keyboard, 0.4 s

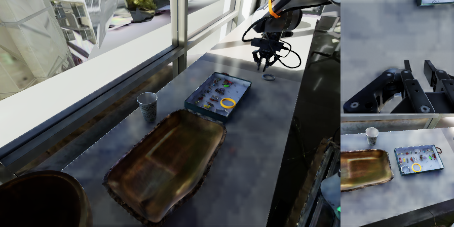R 482 490 915, 2 100 0, -75 1 66, 26. Camera 574, -3 66 75, 100 4 0

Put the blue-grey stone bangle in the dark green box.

> d21 f5 w19 x1
